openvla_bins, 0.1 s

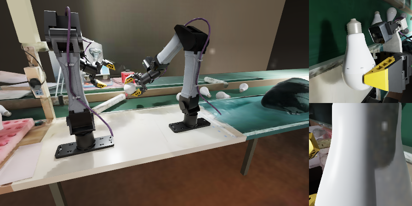R -142 -84 849, -86 52 0, 48 80 37, 66. L -252 -145 818, 72 29 63, 51 -84 -20, 93. Camera 366, 0 -93 -37

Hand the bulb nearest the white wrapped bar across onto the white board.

129 128 126 129 126 131 168 130 129 130 128 130 126 255
